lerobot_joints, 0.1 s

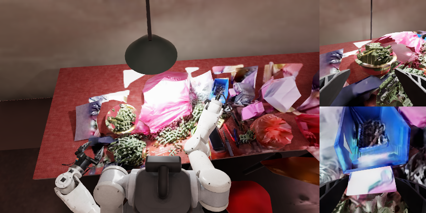R joints -43 -97 135 -50 -39 43 5, 635 -370 32, 59 -25 -76, -39 -92 0, 78. L joints 126 -83 -150 -110 -20 8 -74, 248 403 173, 89 -37 -27, -38 -92 0, 80. Camera -86 -3 1258, 49 3 -87, 3 -100 -1
{"right_j1.pos": -43.1, "right_j2.pos": -97.1, "right_j3.pos": 135.0, "right_j4.pos": -49.7, "right_j5.pos": -39.4, "right_j6.pos": 43.1, "right_j7.pos": 4.9, "right_grip.pos": 97, "left_j1.pos": 126.2, "left_j2.pos": -82.9, "left_j3.pos": -150.4, "left_j4.pos": -110.2, "left_j5.pos": -19.6, "left_j6.pos": 7.8, "left_j7.pos": -73.9, "left_grip.pos": 100}

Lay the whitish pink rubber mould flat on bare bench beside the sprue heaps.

{"right_j1.pos": -43.1, "right_j2.pos": -97.1, "right_j3.pos": 135.0, "right_j4.pos": -49.7, "right_j5.pos": -39.4, "right_j6.pos": 43.1, "right_j7.pos": 4.9, "right_grip.pos": 81, "left_j1.pos": 126.2, "left_j2.pos": -82.9, "left_j3.pos": -150.4, "left_j4.pos": -110.2, "left_j5.pos": -19.6, "left_j6.pos": 7.8, "left_j7.pos": -73.9, "left_grip.pos": 100}
